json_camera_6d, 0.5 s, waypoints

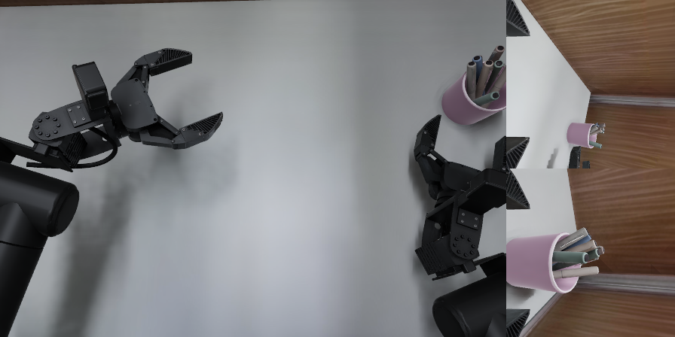R 384 -81 645, 36 -85 39, 93 34 -12, 108. L -58 -136 585, 88 -39 28, 45 87 -19, 108. Camera 719, -6 -17 -98
{"right": {"position": [0.384, -0.081, 0.645], "rotation": [0.033, -0.408, -0.912, 0.932, 0.341, -0.119], "gripper": 0.108}, "left": {"position": [-0.058, -0.136, 0.585], "rotation": [0.171, -0.293, -0.941, 0.452, 0.872, -0.190], "gripper": 0.108}}

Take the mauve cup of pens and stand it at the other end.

{"done": true}
